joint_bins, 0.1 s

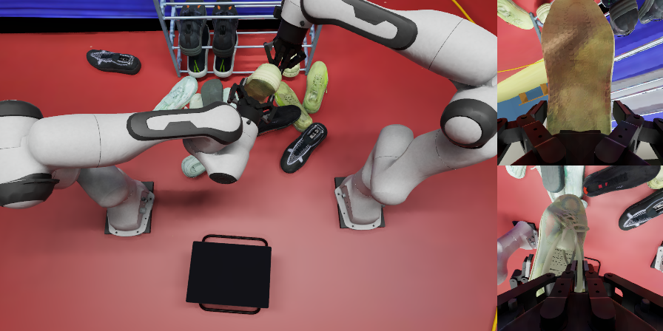R joints 74 -22 -30 -119 20 93 -3, 257 -102 456, -43 29 -86, -5 -95 -30, 7. L joints -48 -21 -34 -141 86 127 35, 225 -48 424, 93 -31 -22, 37 86 36, 85. Camera -317 1 1293, 32 -1 -95, -3 -100 1

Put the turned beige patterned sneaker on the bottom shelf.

128 128 128 128 127 128 127 0 126 126 127 127 125 127 129 255
